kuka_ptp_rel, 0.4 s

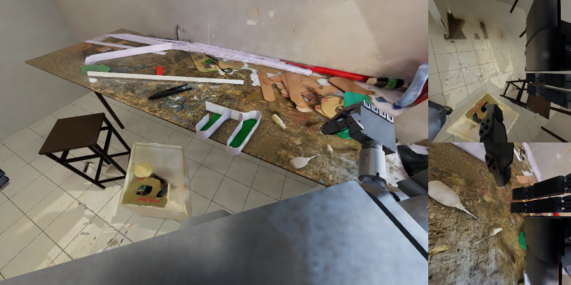R joints 82 -41 38 124 -72 -105 -62, 309 -563 135, 44 16 -88, -9 99 14, 31, tips -108 -51 142, -111 -81 143, -90 -99 144, -52 -80 41, -35 -101 41. L joints -130 2 -41 129 2 -72 96, 404 672 100, -5 10 -99, 29 95 8, 84, tips -107 40 152, -144 128 148, -122 149 150, -47 84 40, -29 104 41. Torso joints 93. Base. Head -14 51. Camera 34 -16 565, 59 -15 -79, -25 -97 0

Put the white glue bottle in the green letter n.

R: PTP_REL {A1 -9.65, A2 7.86, A3 6.96, A4 0.67, A5 13.80, A6 -2.00, A7 10.16}
R: GRIP(28.7)
R: SET_ring({ring_x 0.3, ring_y 0.1, ring_z 0.9})
L: GRIP(81.4)
